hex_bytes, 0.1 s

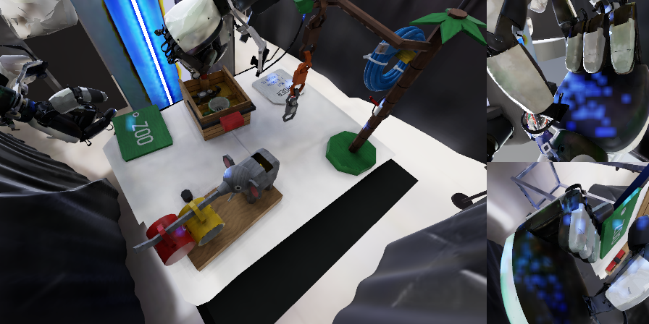R -315 376 383, 94 -2 33, -2 -100 -2, 27, tips 14 98 77, 16 44 82, 15 73 13, 34 72 4, 50 73 -9. L -88 299 441, -33 69 65, -87 5 -49, 33, tips 35 -105 68, 35 -44 70, 19 -73 9, 32 -72 -5, 47 -70 -19. Camera 402, 2 85 52, 100 -2 0

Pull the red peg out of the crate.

7F97DA8137D57C8817C01800800800800800800800800800800800800800800800800800800800800800AD2800800800800800800800800800800800800800800800
